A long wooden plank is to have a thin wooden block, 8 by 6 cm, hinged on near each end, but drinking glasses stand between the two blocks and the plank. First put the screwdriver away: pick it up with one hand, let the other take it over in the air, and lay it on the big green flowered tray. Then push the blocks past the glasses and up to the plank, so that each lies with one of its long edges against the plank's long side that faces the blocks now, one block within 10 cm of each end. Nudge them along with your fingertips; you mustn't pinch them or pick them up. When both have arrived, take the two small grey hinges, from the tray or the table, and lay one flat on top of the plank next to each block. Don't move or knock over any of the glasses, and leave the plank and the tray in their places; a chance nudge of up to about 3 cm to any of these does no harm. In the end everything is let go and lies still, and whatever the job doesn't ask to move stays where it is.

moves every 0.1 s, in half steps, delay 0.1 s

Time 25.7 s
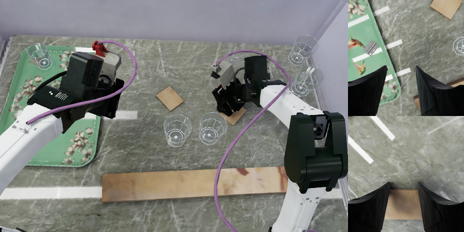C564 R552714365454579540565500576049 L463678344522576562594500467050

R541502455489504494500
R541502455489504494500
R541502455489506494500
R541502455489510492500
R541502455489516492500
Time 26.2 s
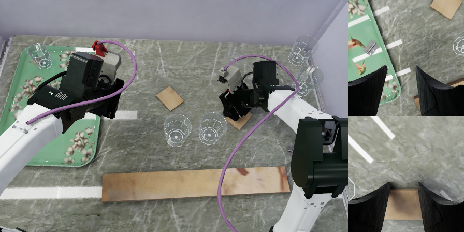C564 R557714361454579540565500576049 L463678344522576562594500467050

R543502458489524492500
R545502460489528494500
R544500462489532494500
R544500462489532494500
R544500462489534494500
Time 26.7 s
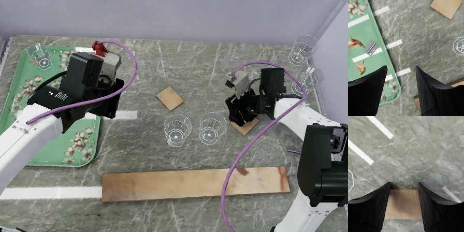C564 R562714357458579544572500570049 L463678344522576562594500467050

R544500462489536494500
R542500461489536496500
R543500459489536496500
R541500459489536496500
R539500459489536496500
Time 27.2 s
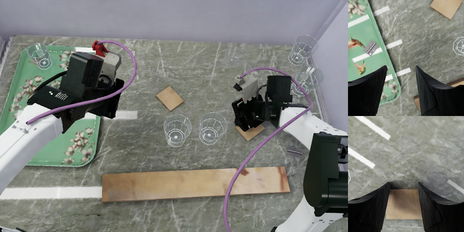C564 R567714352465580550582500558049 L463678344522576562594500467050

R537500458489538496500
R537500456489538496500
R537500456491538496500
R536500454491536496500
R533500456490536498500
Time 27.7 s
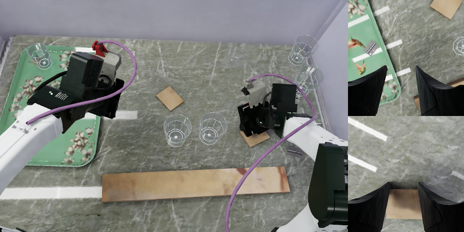C564 R572714347474580554590500544049 L463678344522576562594500467050

R531502455490536498500
R531502455490536498500
R530502453490536498500
R530502451490536498500
R528502451490536498500
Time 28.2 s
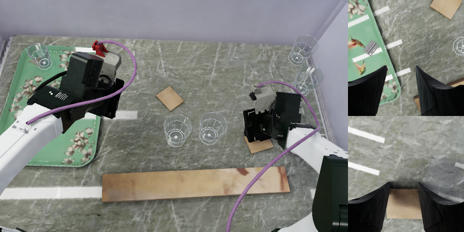C564 R575714341482580557595500530049 L463678344522576562594500467050

R526502450490536498500
R524502450490536498500
R524502450490536498500
R520502449490532498500
R516502448490526500500
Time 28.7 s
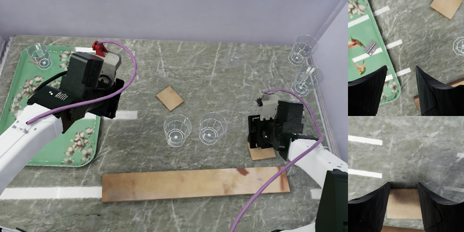C564 R578714335491581559599500515049 L463678344522576562594500467050

R514500452490518500500
R511502455490514500500
R510502461490512498500
R507500463492510498500
R506500469492508498500
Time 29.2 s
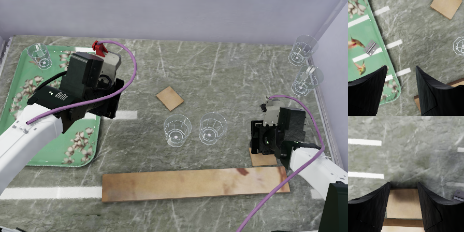C564 R579714331494581559599500510049 L463678344522576562594500467050

R505500473492508498500
R506500479492508500500
R506500481492506500500
R504500480492506500500
R504500480492506498500
R503500482492506498500
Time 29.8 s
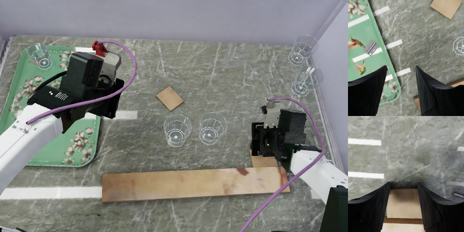C564 R580714329494581558600500509049 L463678344522576562594500467050

R503500486494506499500
R502500492
hold
hold
hold
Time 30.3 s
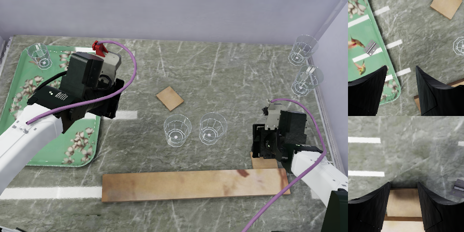C564 R580714327496583556600500507049 L463678344522576562594500467050

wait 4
R500490502
R500480502
R500466502
R498452508
R500428518506498501500
R500406531512498500500
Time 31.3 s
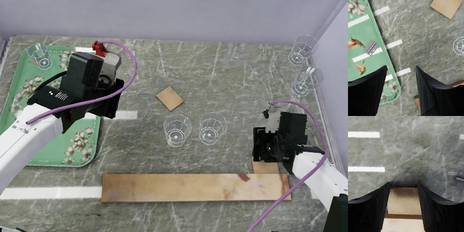C564 R580713322497587550600500505049 L463678344522576562594500467050

R499390538516496499500
R498384540518496500500
R499396538516496499500
R499410535516496501500
R498434532514496501500
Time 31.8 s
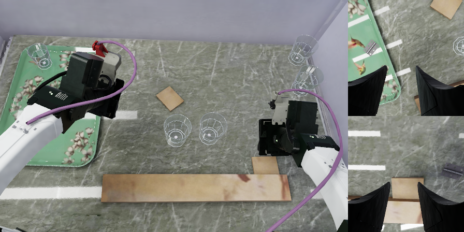C564 R580699323497587550600500505049 L463678344522576562594500467050

R498450532516496501500
R499456538518496500500
R498456542522496500500
R499454547522496500500
R499454549525496499500
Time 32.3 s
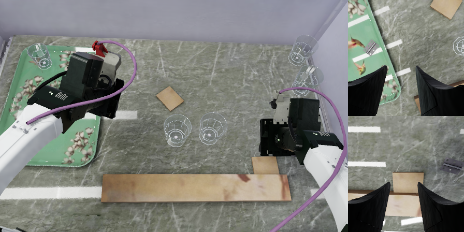C564 R580698322497588547600501505049 L463678344522576562594500467050

R499456547522496500500
R499468536518496500500
R499480524513498498500
R497494514506498499500
R499500506
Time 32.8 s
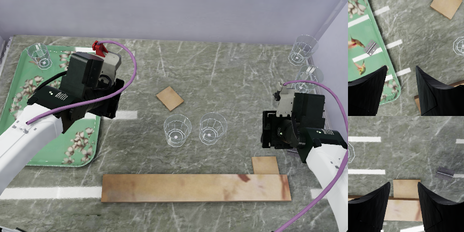C564 R581693327497583555600500505049 L463678344522576562594500467050

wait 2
R498504498
R498504498
R498504498
R498504498
R498504498
R500504498
R500504498
R527512497494508501500 L511472508502504500500
R554520496485516501500 L522442514502506498500
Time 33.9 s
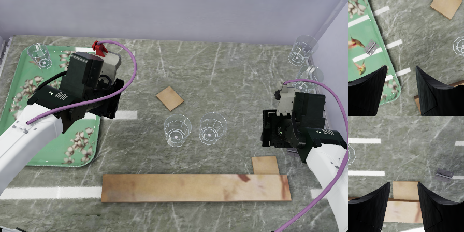C564 R581692328497583556600499506049 L463678344521576561594500467050

R595532496477526502516 L563434543509518498500
R624540494469536502516 L599438566513528494500
R616538488469534502518 L626482576516536493500
R597536482471528502507 L636520578511540494500
R565526480475520503505 L628538576514540493500
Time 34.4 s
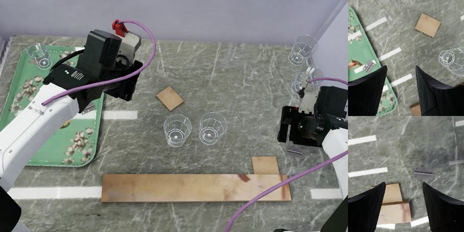C564 R601698329506589544599500485071 L480672355531572561589500454050

R549520481479514502500 L626530584519538487500
R534514480483510503500 L615516580523536484500
R526514481485508501500 L607504576526532483500
R516510479487506502500 L597500568524530482500
R510508482490504500500 L590500561522528484500
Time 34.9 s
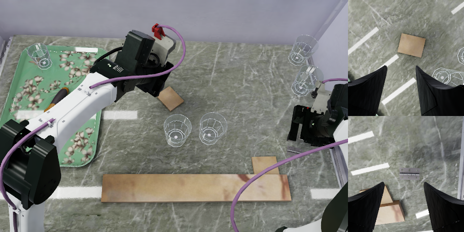C564 R608701329507592539598501479071 L499684368545568557579499439050

R505508483490504500500 L583504555519526485500
R505506483492504500500 L578508550519524485500
R505506485492504500500 L571508543517522487500
R505506485492504500500 L566508539517522487500
R505506487492504500500 L555500533514518489500
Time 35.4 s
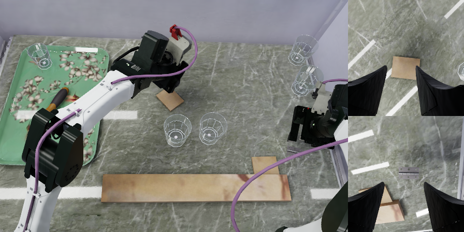C564 R608701328507593537598501479071 L511691376554564555572499431050

R504504489494502499500 L546494527514516489500
R504504493 L533490519512512490500
R503500496 L529486516512510490500
L524482515512510492500
L522478512512508492500
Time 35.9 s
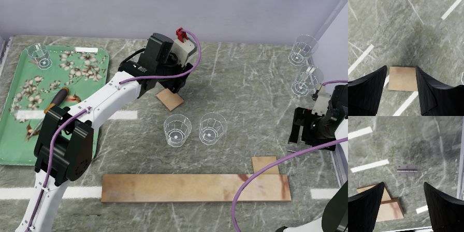C564 R608701327508594534598500478071 L514695378557562554569498428050

L518476512511508494500
L518474510509506494500
L516476509509506494500
L516476509509506494500
L513482507507506493500
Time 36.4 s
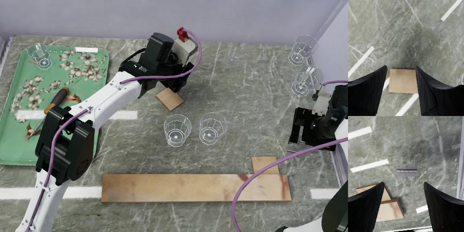C564 R608701327508594534598500478071 L516694379559560554568499427050

L509486504505504495500
L505490503
L502496502
hold
hold
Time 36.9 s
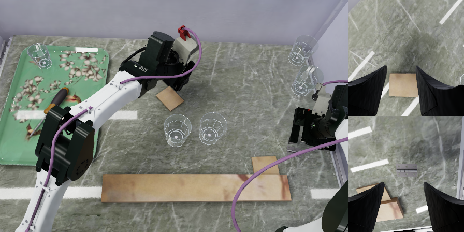C564 R608701327508594534598500478071 L517692379561557554567499425050

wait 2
L500514500497500505500
L502528500494500509500
L502540498489500512500
L500556492484500517500
L494580487482500521500
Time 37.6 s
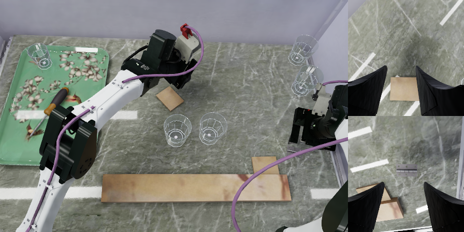C564 R608701327508594534598500478071 L519693381562557554566500425050

L493596486479500522500
L487600485482498519500
L484598487487498516500
L482576486491496513500
L484560489494496511500
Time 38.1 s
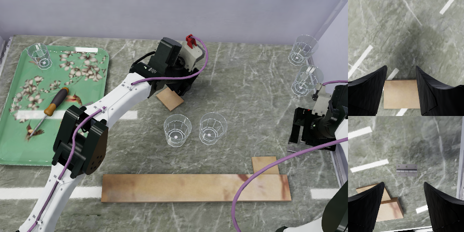C564 R608701327508594534598500478071 L520707380558565548564499424050

L487550493496496509500
L487548493496496507500
L487544493495496507500
L485540491495496507500
L485536491495496507500
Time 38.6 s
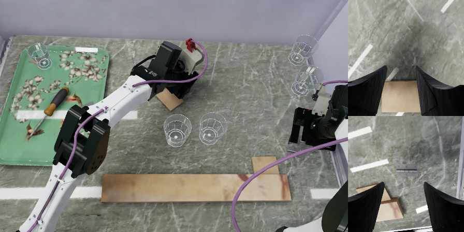C564 R608701327508594534598500478071 L520709380558566548564499424050

L485532491495496507500
L485532491495496507500
L485534491495496507500
L485530491495496507500
L491520494497498505500
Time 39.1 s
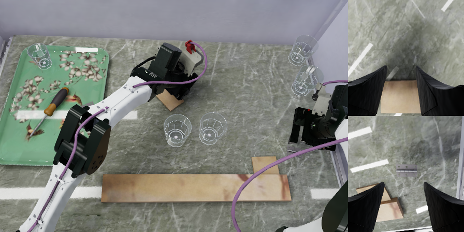C564 R608701327508593535598500478071 L519712380556567548565499424050

L495508497
L498504500
hold
hold
hold
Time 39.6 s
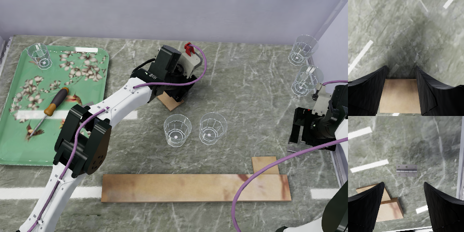C564 R608701327508593535598500478071 L518713380555568548566500425050

L499500496
L495500495
L490500490
L485500485
L472502476496494501500
L463502470493488503500
L456502465491484504500
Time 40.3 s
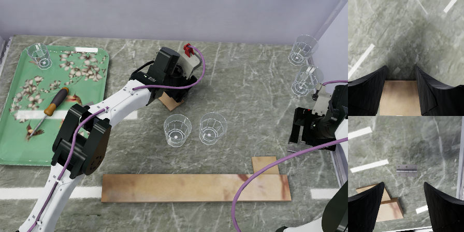C564 R608701327508593535598500478071 L518713379557564551566501425050

L454502464491482506500
L456502467491484506500
L456502465491488506500
L456502463491492504500
L454502462491494504500
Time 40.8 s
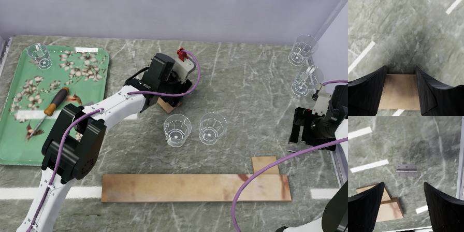C564 R608701327508593535598500478071 L513713375554565554570501428050

L454502462491494504500
L456502463491494506500
L457502461491496506500
L455502460491496506500
L454502462491496504500
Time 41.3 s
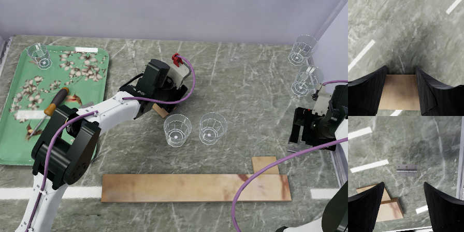C564 R608701327508593535598500478071 L510713369554565554570501429050

L452502464491496506500
L452502466491496504500
L450502466491496504500
L448502465491496504500
L447502467491498504500
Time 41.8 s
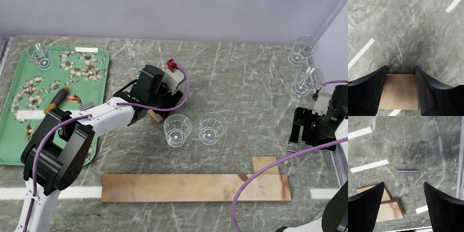C564 R608701327508593535598500478071 L506713364553565554571501429050

L447502467491498504500
L447502467493498505500
L448502465493498505500
L450502466491498504500
L452502466491498504500
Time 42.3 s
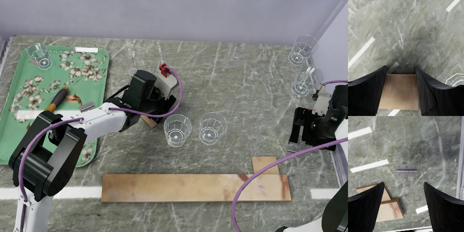C564 R608701327508593535598500478071 L501713360553565554571501429050

L452502466491498504500
L450502464491498504500
L450502464491498504500
L452502464491496504500
L452502466493494505500
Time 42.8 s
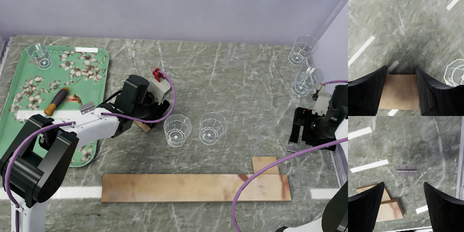C564 R608701327508593535598500478071 L496713356553565554571501430050

L452502466493488505500
L447502467493482503500
L447502471491476502500
L447502471491472502500
L446500473491468502500
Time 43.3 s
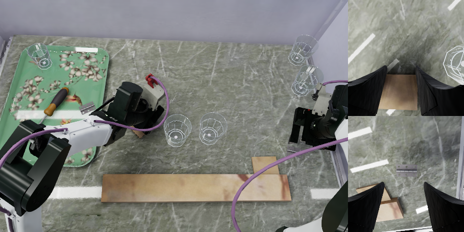C564 R608701327508593535598500478071 L492713351550565557575500434050

L447500471493466503500
L449502470493466503500
L453500468493466503500
L455500469493466503500
L458500465493468503500
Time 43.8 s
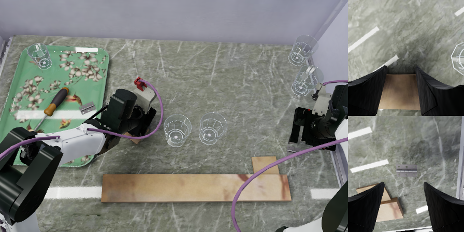C564 R608701327508593535598500478071 L485713348540566564585500447050

L460500464493468503500
L461500462493468503500
L463500460493468503500
L463502460494468501500
L463500458494468501500
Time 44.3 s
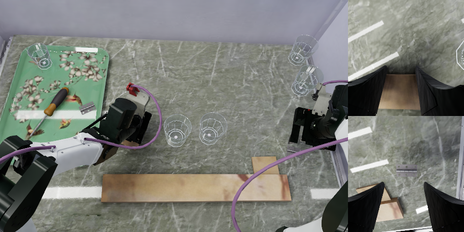C564 R608701327508593535598500478071 L481713343530566569592500460050

L463500458494468501500
L463500458494468501500
L466500457494468501500
L466500457494466501500
L466500455494466501500
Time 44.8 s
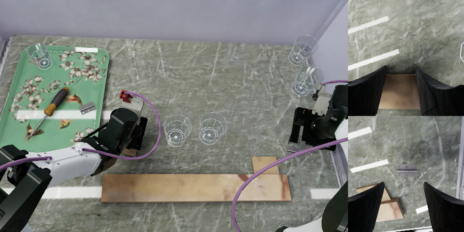C564 R608701327508593535598500478071 L478713337519566572597500474050

L466500455494466501500
L466500455494466501500
L466500455496466501500
L466500455496466501500
L466502455496466501500
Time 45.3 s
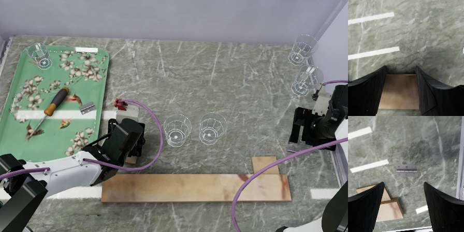C564 R608701327508593535598500478071 L476713331509566574599500489050

L468502455495468503500
L470500453495474503500
L473502452495480503500
L472500456495486503500
L475500462495488503500
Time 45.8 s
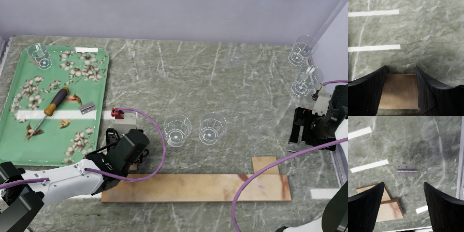C564 R608701327508593535598500478071 L475713325502566575600499498050

L475500471495490503500
L478500477495492503500
L477500481495492503500
L479500484495494503500
L479500484495494503500
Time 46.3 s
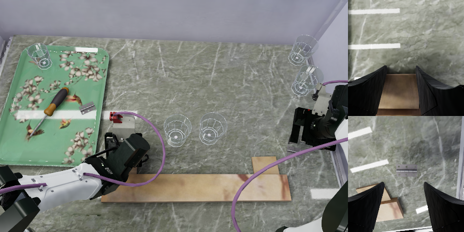C564 R608701327508593535598500478071 L475713323500567575600499500050

L479500484495494503500
L479500484495494503500
L482500486497496504500
L487500491
L493500496
